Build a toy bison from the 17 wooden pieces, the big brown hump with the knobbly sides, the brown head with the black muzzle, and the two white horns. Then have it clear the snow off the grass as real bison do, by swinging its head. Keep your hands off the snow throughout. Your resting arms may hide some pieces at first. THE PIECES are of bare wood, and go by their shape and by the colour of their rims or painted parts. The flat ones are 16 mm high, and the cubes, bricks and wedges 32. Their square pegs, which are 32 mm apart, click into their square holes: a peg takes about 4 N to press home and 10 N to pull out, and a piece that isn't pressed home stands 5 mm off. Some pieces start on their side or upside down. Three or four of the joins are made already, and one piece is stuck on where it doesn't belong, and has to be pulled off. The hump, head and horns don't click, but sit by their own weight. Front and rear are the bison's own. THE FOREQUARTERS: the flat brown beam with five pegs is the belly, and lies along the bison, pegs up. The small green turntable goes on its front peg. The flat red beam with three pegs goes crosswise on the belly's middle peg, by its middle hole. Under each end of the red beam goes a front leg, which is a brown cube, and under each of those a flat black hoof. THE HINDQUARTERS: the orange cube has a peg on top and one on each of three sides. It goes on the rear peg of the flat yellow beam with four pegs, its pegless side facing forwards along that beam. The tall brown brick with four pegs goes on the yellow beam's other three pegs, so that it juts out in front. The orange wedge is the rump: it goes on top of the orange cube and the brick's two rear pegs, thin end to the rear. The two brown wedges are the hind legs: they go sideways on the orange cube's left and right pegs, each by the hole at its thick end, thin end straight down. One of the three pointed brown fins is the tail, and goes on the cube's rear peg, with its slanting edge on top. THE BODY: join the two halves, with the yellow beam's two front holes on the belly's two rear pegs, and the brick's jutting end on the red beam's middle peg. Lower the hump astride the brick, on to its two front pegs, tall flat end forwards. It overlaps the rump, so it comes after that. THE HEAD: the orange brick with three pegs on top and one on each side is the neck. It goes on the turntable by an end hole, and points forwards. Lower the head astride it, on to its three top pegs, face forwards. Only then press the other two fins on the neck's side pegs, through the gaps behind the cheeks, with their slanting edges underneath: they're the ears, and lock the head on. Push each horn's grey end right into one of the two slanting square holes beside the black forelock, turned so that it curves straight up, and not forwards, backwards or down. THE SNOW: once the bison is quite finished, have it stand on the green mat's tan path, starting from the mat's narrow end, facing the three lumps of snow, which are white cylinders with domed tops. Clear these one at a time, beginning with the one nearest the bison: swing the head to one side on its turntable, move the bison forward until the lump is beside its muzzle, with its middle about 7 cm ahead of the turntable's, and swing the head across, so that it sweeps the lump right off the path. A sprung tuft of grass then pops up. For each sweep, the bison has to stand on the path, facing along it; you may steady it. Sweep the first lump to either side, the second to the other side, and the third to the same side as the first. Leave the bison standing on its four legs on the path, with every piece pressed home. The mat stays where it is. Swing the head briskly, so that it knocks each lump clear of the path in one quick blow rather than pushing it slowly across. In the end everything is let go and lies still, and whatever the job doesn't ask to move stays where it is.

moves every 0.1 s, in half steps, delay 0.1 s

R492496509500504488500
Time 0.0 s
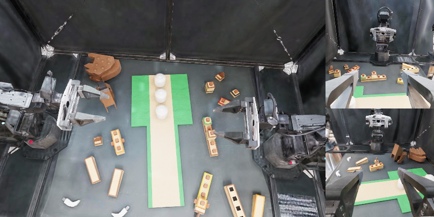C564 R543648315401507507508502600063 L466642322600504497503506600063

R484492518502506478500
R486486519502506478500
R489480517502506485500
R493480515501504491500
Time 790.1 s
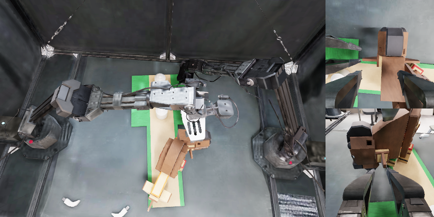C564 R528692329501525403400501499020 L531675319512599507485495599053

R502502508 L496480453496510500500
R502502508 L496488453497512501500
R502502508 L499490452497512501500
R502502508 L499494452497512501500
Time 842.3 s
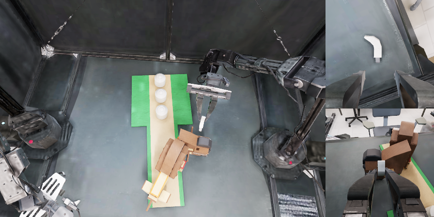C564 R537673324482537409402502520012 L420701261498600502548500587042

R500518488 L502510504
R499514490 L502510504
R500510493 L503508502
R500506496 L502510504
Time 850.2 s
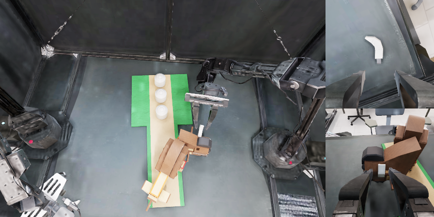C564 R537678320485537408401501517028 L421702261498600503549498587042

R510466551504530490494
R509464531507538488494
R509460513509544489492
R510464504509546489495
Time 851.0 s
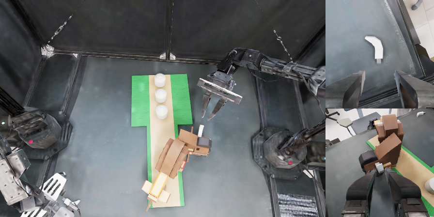C564 R540669325456550425418512556013 L421702261498600503549498587042

R511478467507546488500
R510480461507546488500
R509482459507544488492
R509486459507544488492
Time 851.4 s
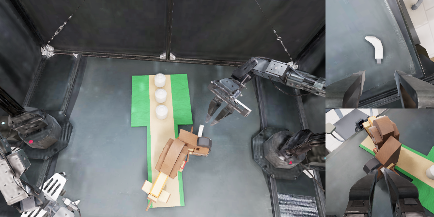C564 R541665319444557440435515575009 L421702261498600503549498587042

R510492461507542488500
R509496463507540488500
R506502468507536488500
R504502474506532490500
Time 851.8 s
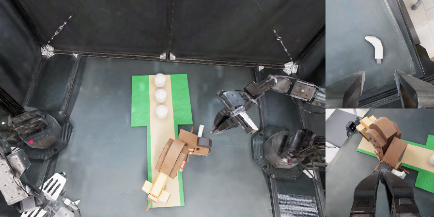C564 R543663309436566459459516590000 L421702261498600503549498587042

R503506480506528490500
R502506485508528491500
R502508489507524493500
R499508490507522493500
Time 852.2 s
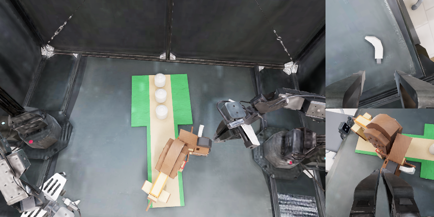C564 R545663304436571472476515596000 L421702261498600503549498587042

R499510494507522493500
R499510494509522494500
R497508498508522495500 L499516502
R495508497509520494500 L499532502
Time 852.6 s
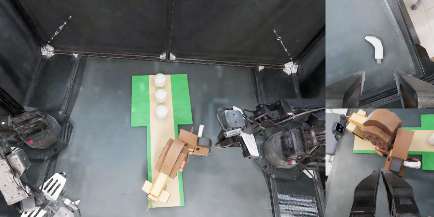C564 R546664300437576483489514598000 L421703261498600503549498587042

R494508499509522494500 L498542503
R491508499510522495500 L499544502
R490508501510524495500 L500544504
R487506501510524495500 L500544504
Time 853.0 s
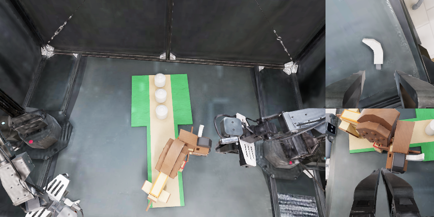C564 R547667298439579494504511599000 L421709261498600503549499587042

R486512500510528492500 L499546506
R485516505511534490500 L500544504
R480526509510528492500 L501528503
R473532514509518496500 L500514504
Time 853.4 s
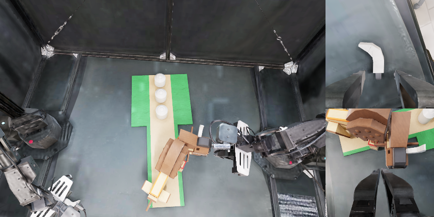C564 R546671296445583507521505598000 L420717262498600503549499587042

R473528516508514498500 L500504504
R476524516504508500500 L500502504
R479522515
R483520515
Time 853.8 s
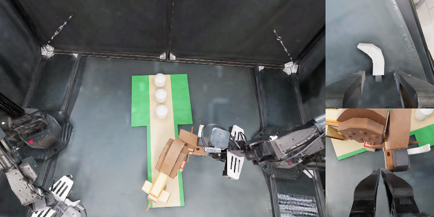C564 R543675296447584513527502596000 L420718262498600503550499587042

R486522519
R487522520503506499500
R487522520503506499500
R488522519
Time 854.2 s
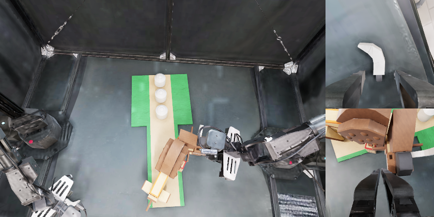C564 R542678296446584513526502596000 L420718262498600503550498587042

R490518520
R493512519
R494510520
R496508518
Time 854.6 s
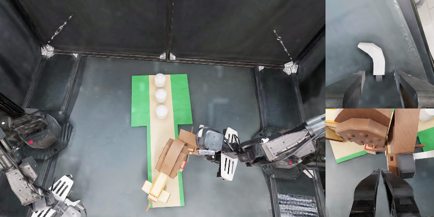C564 R541680296446584513526502596000 L420718262498600503550498587042

R497506520
R497506520
R497506520
R497504520
R497504520
R497506517
R497504517
R497504520
R497504517
R497504517
R497506517
R503504530502490501500 L501502498
R510504541503476499500
R515502563502476504500 L500502500500500500460
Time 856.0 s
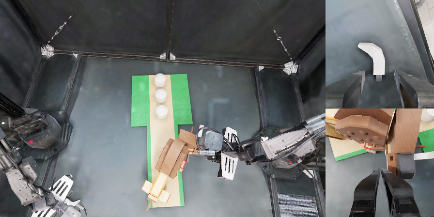C564 R541681297446584510520501598000 L420718262498600503549498587042

R517502574500484504500 L500502500500500500460
R512502578499488506500 L499504502500500500473
R507502580499490506500 L499502502500500500487
R498502579497490505500 L500502500500500500487
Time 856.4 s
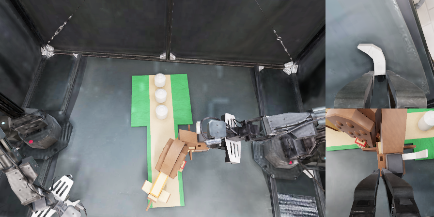C564 R543681306444583502504500600000 L420718262498600502549499587014

R492502580497492505500 L500502500500500500487
R480502577495492504500
R472502575495490504500
R460496572494490506500
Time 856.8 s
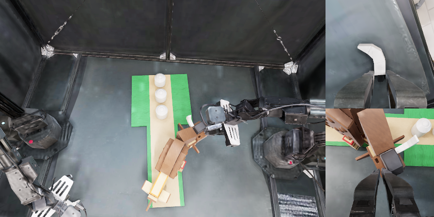C564 R542681317442581495491500600000 L420718262498600502549499587014

R453494567496490507500
R447492561496490507500
R443494557497488505500
R439494549497488505500 L500482500
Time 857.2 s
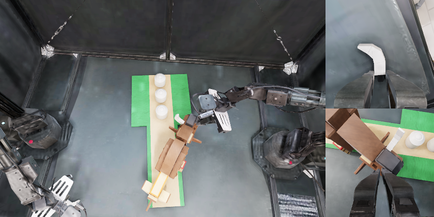C564 R534681327441579485478502597000 L420718262498600502549499587014

R435494544499488506500 L499462502
R431494535499488506500 L501446498
R431492528499488506500 L504438493
R441492520499488506500 L505454489
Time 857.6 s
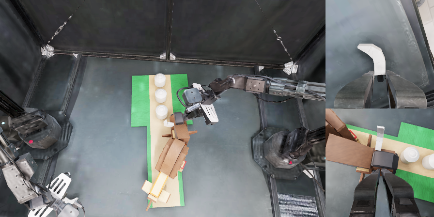C564 R522681331441578478467502594000 L420713264498600504549498587014

R448494515500490504500 L505474489
R457492508498492503500 L505486489
R463492503500492504500 L504488486
R467492503500492504500 L504488486
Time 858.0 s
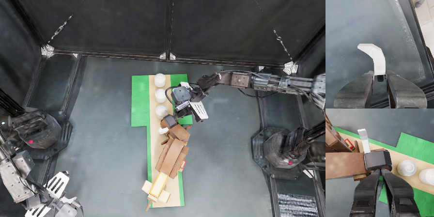C564 R514682331442577473460503592000 L420710264498600504549497587014

R468492501500494504500 L504488486
R471492501500496504500 L503490488
R473492502500494504500 L505490489
R482490506 L505490489
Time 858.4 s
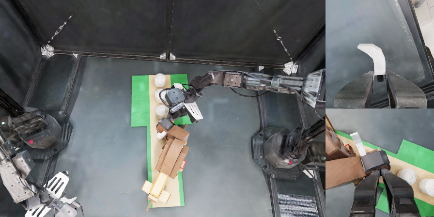C564 R509682329442576469455502589000 L420710264498600504549497587014

R490490505 L503490488
R503480514 L503490488
R512474519 L503490488
R517470525 L503490488
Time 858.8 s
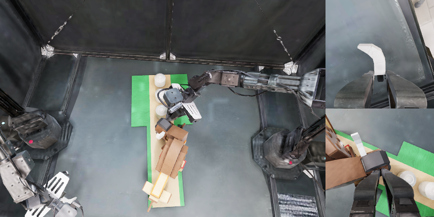C564 R508682329443576467453503588000 L420710264498600504549497587014

R512470526502504504500 L506488487
R511472531502506504500 L505490489
R511472531502506504500 L503490488
R513472532502506504500 L505490489
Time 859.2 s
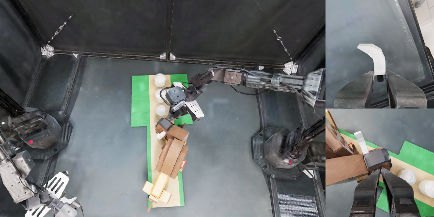C564 R510680329444576466451503587000 L420710264498600504549497587014

R513472532502506504500 L503490488
R513472532502506504500 L505490489
R513472529501506506500 L505490489
R510476530501506506500 L505490489
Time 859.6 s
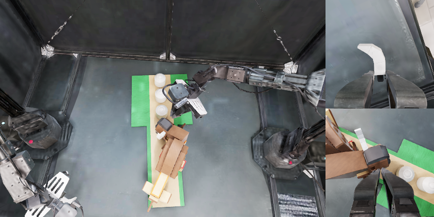C564 R512678331444576466451503587000 L420710264498600504549497587014

R506480525501506503500 L503490488
R505484522501506503500 L503490488
R503484521501506503500 L505490489
R502482520502506504500 L505490489
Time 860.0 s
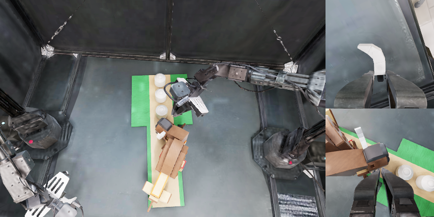C564 R513677331444576466451503587000 L420710264498600504549497587014

R501482522502506504500 L505490489
R501482522501506506500 L505490489
R502484520500506504500 L503490488
R501482522501506506500 L504492490
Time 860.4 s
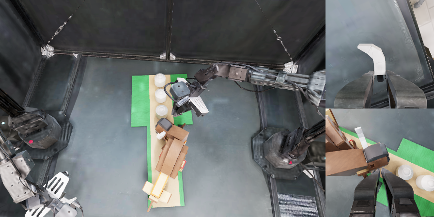C564 R513677331444576466451503587000 L420709263498600504549498587014

R501484522502506504500 L501496494
R501484522502506504500 L502496497
R502484520502506504500 L502496497
R502484520502506504500 L502496497
R502484520501506503500 L502498497
R503484521501506503500 L503496495
R502484520502506504500 L502498497
R501484522501506506500 L500498496
R502484520501506506500 L500498496
R502484520501506503500
